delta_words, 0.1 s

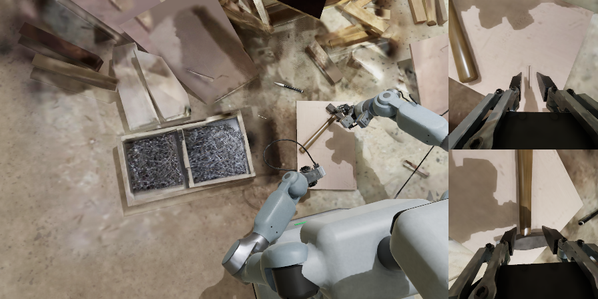R 520 1475 386, -35 93 8, -71 -32 63, 49. L 417 1487 127, 49 84 22, 41 0 -91, 26. Camera 1525, 0 99 16, 100 0 0

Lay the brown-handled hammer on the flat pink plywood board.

R right 8 up 34 near 2 tipaway 0 open 4 L left 9 up 35 near 5 tipaway 0 open 3
